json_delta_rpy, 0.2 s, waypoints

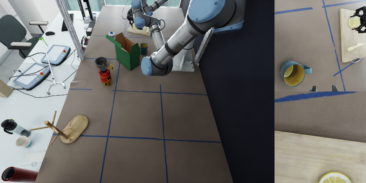R 463 -565 29, 0 0 -100, 99 -12 0, 74. L 386 -123 294, -16 -47 -87, -27 -82 50, 30. Camera 397 1103 1008, 1 -57 -82, -100 -3 1

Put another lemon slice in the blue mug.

{"right": {"position": {"x": 0.0, "y": 0.7, "z": -0.3}, "rotation": {"roll": 0.6, "pitch": -0.1, "yaw": 0.0}, "grip": 0.40}, "left": {"position": {"x": 1.0, "y": 1.8, "z": -0.3}, "rotation": {"roll": 0.0, "pitch": -0.1, "yaw": 0.1}}}
